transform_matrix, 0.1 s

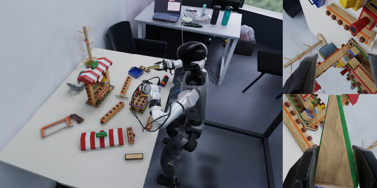R 274 -248 140, 84 54 2, 33 -54 77, 32. L 285 10 170, 53 -66 -54, -1 63 -78, 49. Camera 13 864 972, 23 -68 -70, -95 -31 0
right matrix: -0.430 0.328 0.841 0.274 0.642 -0.544 0.540 -0.248 0.635 0.772 0.023 0.140; gripper: 0.032
left matrix: -0.848 -0.011 0.531 0.285 -0.420 0.626 -0.657 0.010 -0.324 -0.780 -0.535 0.170; gripper: 0.049

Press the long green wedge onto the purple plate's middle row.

right matrix: -0.628 0.315 0.712 0.263 0.681 -0.222 0.698 -0.212 0.378 0.923 -0.075 0.152; gripper: 0.016
left matrix: -0.765 0.373 0.525 0.276 -0.173 0.666 -0.726 -0.003 -0.620 -0.646 -0.445 0.181; gripper: 0.050
